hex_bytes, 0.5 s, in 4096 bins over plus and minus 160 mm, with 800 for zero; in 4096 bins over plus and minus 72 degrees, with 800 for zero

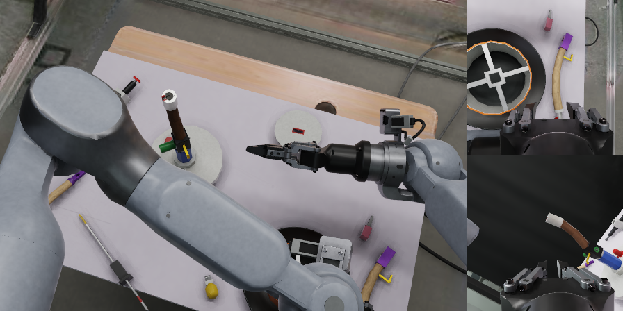R 32 752 329, -99 3 13, 9 86 51, 16. L 191 864 78, 32 94 6, 92 -30 -24, 49. Camera 983, 0 92 39, 100 0 0

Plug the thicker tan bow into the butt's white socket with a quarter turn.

7FE801800800800800D0675C8DFA3284479172872A
